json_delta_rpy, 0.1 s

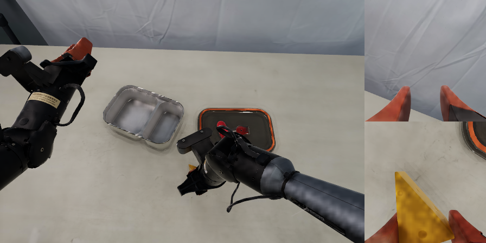R 244 -49 65, 12 8 -99, 52 -85 0, 45. L 424 226 303, 99 -14 -1, -11 -81 57, 30. Camera 64 2 648, 50 2 -86, 5 -100 0

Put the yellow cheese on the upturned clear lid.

{"right": {"position": {"x": 0.4, "y": -0.8, "z": 0.3}, "rotation": {"roll": 0.0, "pitch": 0.0, "yaw": -0.3}, "grip": 0.39}}
